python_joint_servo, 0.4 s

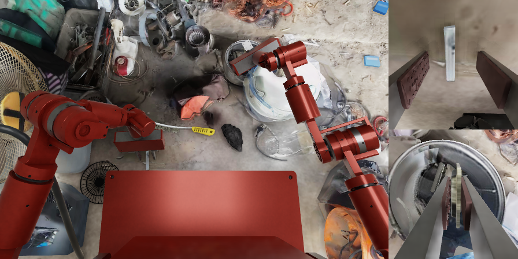R joints 163 -98 -118 -22 12 58 -10, 693 -181 147, 59 0 -81, 42 -86 30, 9. L joints -14 112 -114 83 14 37 -45, 299 209 26, -31 -2 -95, 7 -100 0, 50. Camera 189 31 943, 24 -1 -97, 1 -100 1
right.servo_j([2.838, -1.714, -2.060, -0.379, 0.216, 1.018, -0.181])
right.gripper.move(0.009)
left.servo_j([-0.239, 1.956, -1.983, 1.440, 0.244, 0.650, -0.791])
left.gripper.move(0.050)

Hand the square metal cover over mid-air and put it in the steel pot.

right.servo_j([2.832, -1.716, -2.063, -0.355, 0.217, 0.986, -0.182])
right.gripper.move(0.000)
left.servo_j([-0.217, 1.901, -2.043, 1.441, 0.376, 0.673, -0.880])
left.gripper.move(0.049)
